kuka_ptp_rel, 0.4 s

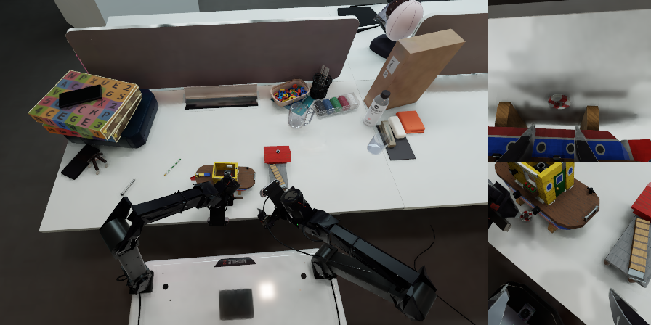R joints 41 45 27 -24 5 3, 209 -140 121, 59 44 -68, 59 -81 -1, 87. L joints -53 102 65 -34 -20 136, 274 32 50, 42 -4 -91, 9 100 0, 32. Camera -124 -36 981, 50 -3 -87, -7 -100 -1

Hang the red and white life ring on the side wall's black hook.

R: GRIP(87.8)
L: PTP_REL {A1 0.32, A2 1.30, A3 -0.44, A4 1.96, A5 0.09, A6 0.36}
L: GRIP(31.1)
